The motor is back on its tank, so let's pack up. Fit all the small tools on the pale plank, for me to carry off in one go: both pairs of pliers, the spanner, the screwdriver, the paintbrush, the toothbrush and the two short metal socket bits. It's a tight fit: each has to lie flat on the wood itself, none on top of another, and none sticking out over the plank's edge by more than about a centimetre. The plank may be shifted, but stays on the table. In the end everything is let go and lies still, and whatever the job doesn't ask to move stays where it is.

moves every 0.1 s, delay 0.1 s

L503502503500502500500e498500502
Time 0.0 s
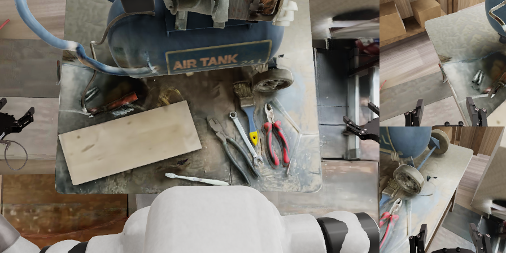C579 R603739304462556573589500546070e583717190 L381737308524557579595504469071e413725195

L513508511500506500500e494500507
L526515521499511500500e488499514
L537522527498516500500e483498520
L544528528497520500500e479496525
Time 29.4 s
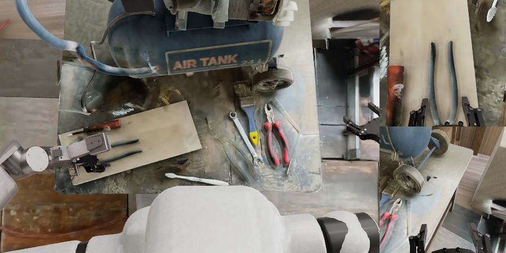C579 R603739304462556573589500546070e583717190 L432769278548587512526499404056e370666208

L500468503501499500478e503495480
L500478504502500499486e502494490
L499493501
hold
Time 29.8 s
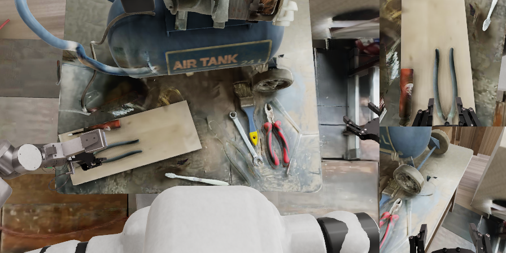C579 R603739304462556573589500546070e583717190 L432760279548587514527500404035e371665203

hold
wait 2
L504501500e499500504
L515503502500503499500e497500516
L533505502501508498500e496500533
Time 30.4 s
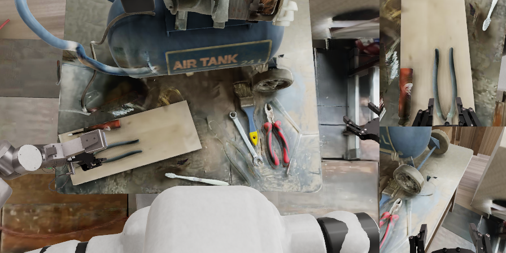C579 R603739304462556573589500546070e583717190 L433761279548586513527500404034e371665205

L548508501501511497500e496502547
L563510494500514494500e500506558
L573511487500515493500e505509565
L576510480500515493500e512511568
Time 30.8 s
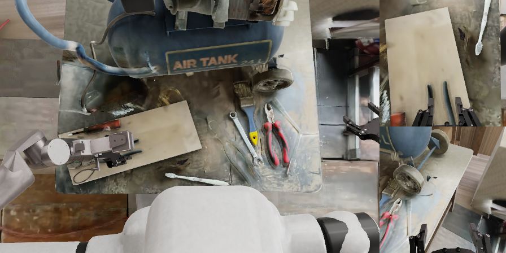C579 R603739304462556573589500546070e583717190 L453764281555583508512501401034e370666223

L580508470499515491500e519516566
L577505462498514491500e524519561
L569502458497512492500e527520553
L558500460497510493500e527518543
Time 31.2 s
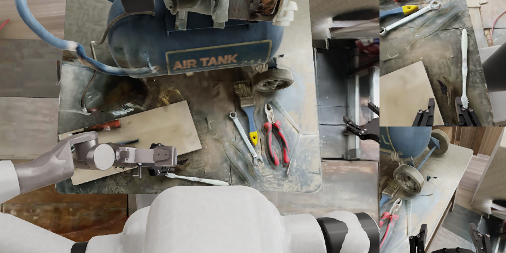C579 R603739304462556573589500546070e583717190 L485766272565576497494501400034e376672248

L543499466498508494500e523515531
L525499477498505496500e515509518
L510499489499502499500e507504508
L503500497
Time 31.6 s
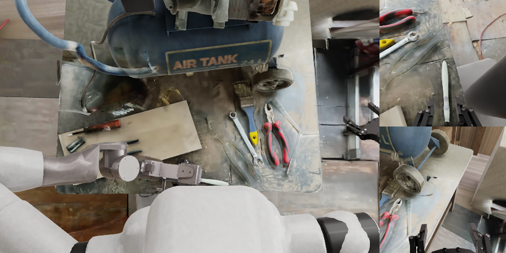C579 R603739304462556573589500546070e583717190 L500766261570571490485500401034e383677260

hold
hold
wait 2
L505505498
L510510498
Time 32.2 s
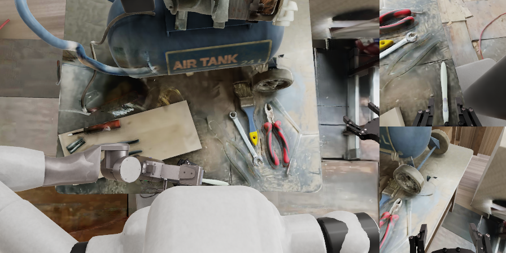C579 R603739304462556573589500546070e583717190 L501766261569571490485500401034e384678261

L508516497
L505519498
L502517499
L500513499
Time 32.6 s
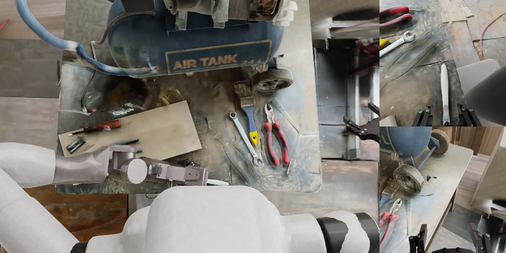C579 R603739304462556573589500546070e583717190 L503772261570571490485500401034e387682264

L499508499500500500495
L499505499500500500495
L500503499500500500482
L500503500500500500485e499505496
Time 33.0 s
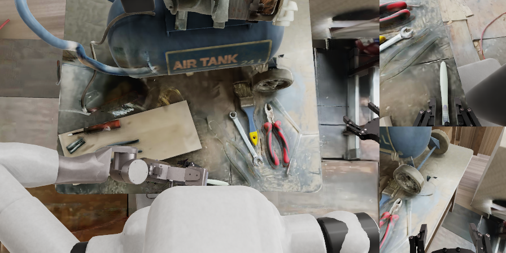C579 R603739304462556573589500546070e583717190 L504775260570571490485500401028e388684264

L499503500500500500476e498504496
L499502501500500500483
L499501501500500500491
L499501501500500500491
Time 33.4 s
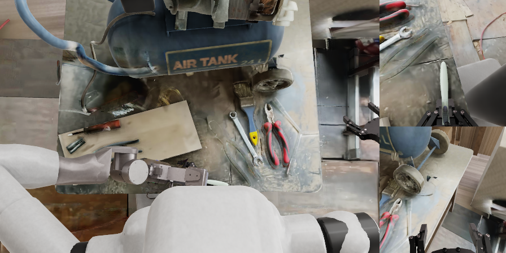C579 R603739304462556573589500546070e583717190 L504775260570571489485500401010e388685263

L499501501500500500491
L499495501
L499488501
L500478501
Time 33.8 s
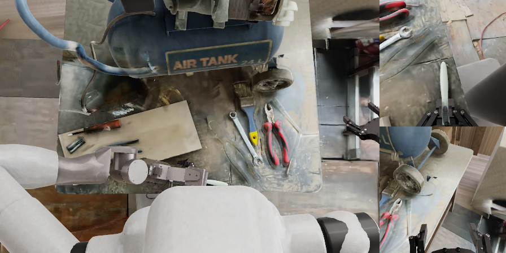C579 R603739304462556573589500546070e583717190 L503774260570571489485500401010e388684263

L501472501
L501481501
L501492501
hold
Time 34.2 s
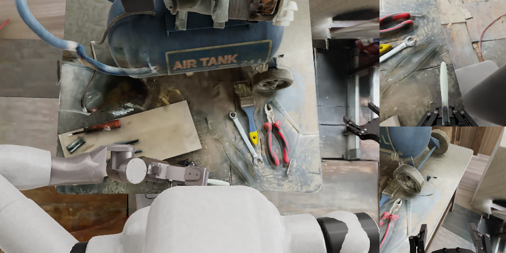C579 R603739304462556573589500546070e583717190 L504767260570571489485500401010e385680261

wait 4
L485500502500497500491
L470500505500494500491
L474502503499495501491
L475501503499496501491
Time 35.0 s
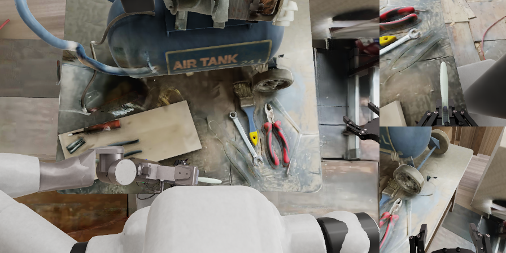C579 R603739304462556573589500546070e583717190 L497766261570571493490500401010e380678255

L469500504500495500491
L463501507500493500491
L463501505500492500491e480490453
L463500506500492500491e483491451
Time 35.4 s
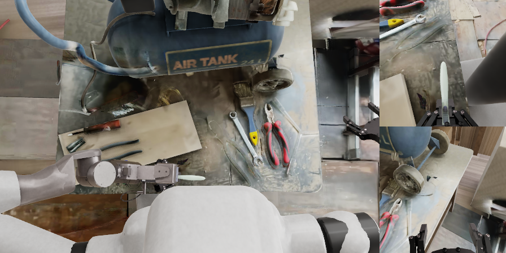C579 R603739304462556573589500546070e583717190 L484766263571571498497500400010e374673243

L463499505499492500491
L463500506500493500491
L462501506500493501491
L462502506500492501491
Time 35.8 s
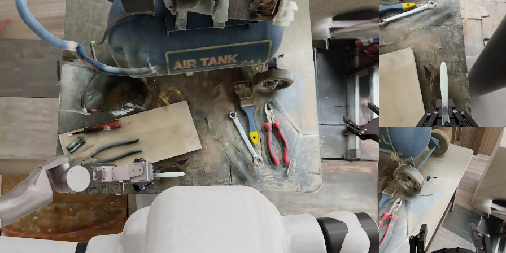C579 R603739304462556573589500546070e583717190 L470766264571570504506500400010e370668224

L462501506501492500491
L462501505500492500491
L462501506500492501491
L462499507500493501491
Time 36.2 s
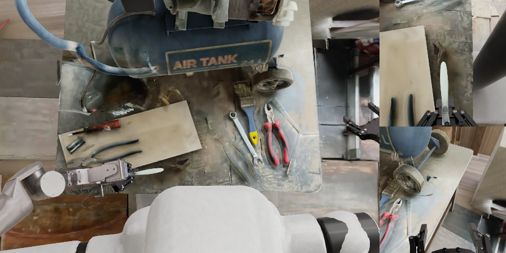C579 R603739304462556573589500546070e583717190 L455766265570570512517500401010e370665210

L462499507500493501491
L464499507500493501491
L471503505500494500491
L476506505501495500491
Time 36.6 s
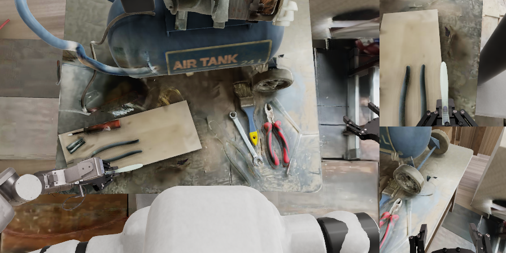C579 R603739304462556573589500546070e583717190 L441765267568571518526499403010e372662201

L487511502
L495514499
L501511497
L500508497
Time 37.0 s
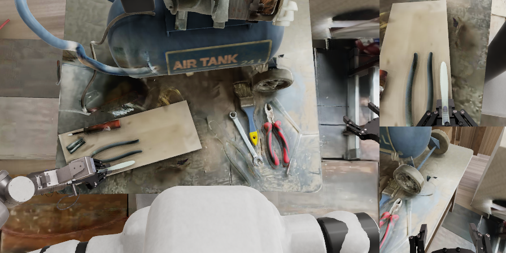C579 R603739304462556573589500546070e583717190 L436769268568571521529501404010e372662201

L500504498499501500514
L500503498499500500508
L501501499500500500506
hold
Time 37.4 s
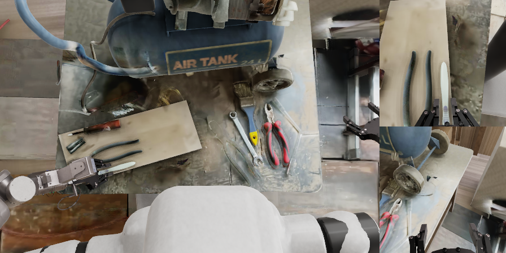C579 R603739304462556573589500546070e583717190 L436770268568571520529500404018e371663203

L500501498
L500502498
L500494499
L500487500
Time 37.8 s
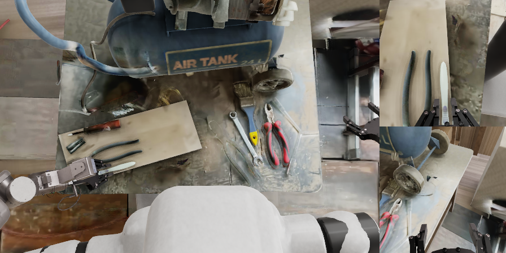C579 R603739304462556573589500546070e583717190 L436770267568571520529500404018e372662202

L496475504501499500540e505491481
L493468505501499500540e507489476
L483465506501499500540
L476464509501498500521
